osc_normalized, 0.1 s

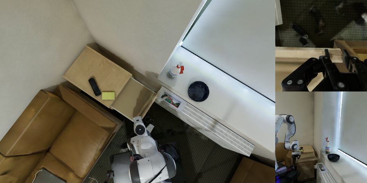R 390 28 -15, 0 1 -100, -72 70 1, 33. Camera 491 28 1373, 15 -4 -99, -19 -98 1

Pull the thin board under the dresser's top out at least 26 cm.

[0.014, 0.017, 0.000, 0.000, 0.000, 0.000, 0.89]
